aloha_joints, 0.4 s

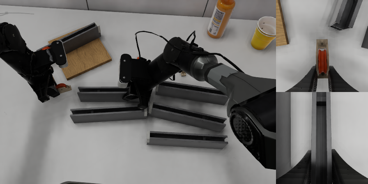R joints 30 133 -93 42 49 -91, 364 40 36, -7 57 -82, 99 10 -2, 21. L joints -3 109 -66 -18 50 73, 345 240 49, 0 -24 -97, -90 -43 11, 13. Camera 25 -23 687, 47 5 -88, 10 -100 0
[-0.045, 1.905, -1.159, -0.315, 0.879, 1.279, 0.13, 0.523, 2.324, -1.628, 0.738, 0.854, -1.592, 0.21]

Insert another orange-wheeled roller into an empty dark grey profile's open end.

[-0.082, 1.892, -1.136, -0.317, 0.860, 1.259, 0.00, 0.523, 2.324, -1.628, 0.738, 0.854, -1.592, 0.00]
